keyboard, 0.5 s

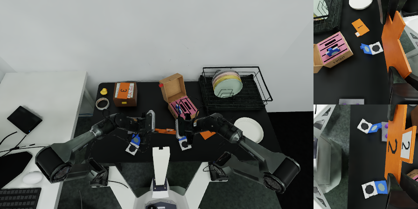R 96 795 321, -53 83 15, 0 -18 98, 8. L -14 792 325, 68 72 10, -3 16 -99, 3. Camera 1078, -1 86 51, 100 1 0

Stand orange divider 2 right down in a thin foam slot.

R> w2 k1 e1 x8 L> x3
